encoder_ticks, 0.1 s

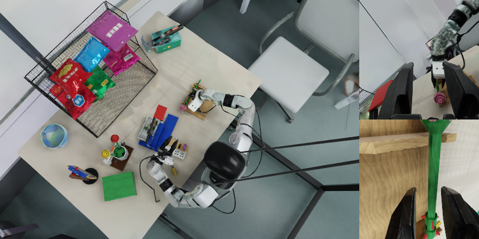R joints -41 -73 44 6 -7 10 41, 345 -266 42, 54 6 -84, 83 8 55, 25. L joints -32 27 -15 13 -35 -39 -70, 253 14 197, 0 -96 30, -80 -18 -58, 30. Camera 93 189 1331, 17 -23 -96, -80 -60 0
1581,1213,2550,2114,1968,2165,2511,25,1686,2358,1878,2191,1648,1601,1255,30

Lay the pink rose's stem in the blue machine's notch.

1575,1223,2553,2119,1962,2168,2504,0,1686,2357,1878,2191,1648,1601,1255,30
